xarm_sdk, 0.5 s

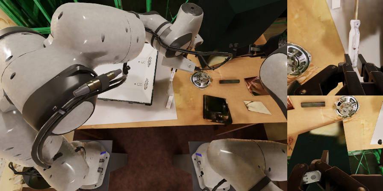R 344 -355 374, 45 3 -89, 1 100 4, 89. L 426 -126 160, 0 1 -100, 30 95 1, 18. Camera 3 1 833, 37 4 -93, 2 -100 -4
right.set_servo_cartesian([343.8, -355.4, 374.1, 177.4, 27.0, 178.3])
right.set_gripper_position(847)
left.set_servo_cartesian([425.7, -126.4, 159.9, 179.4, -0.3, 162.7])
left.set_gripper_position(169)

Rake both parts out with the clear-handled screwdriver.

left.set_servo_cartesian([417.9, -121.1, 160.3, 179.6, 0.2, 163.5])
left.set_gripper_position(1)
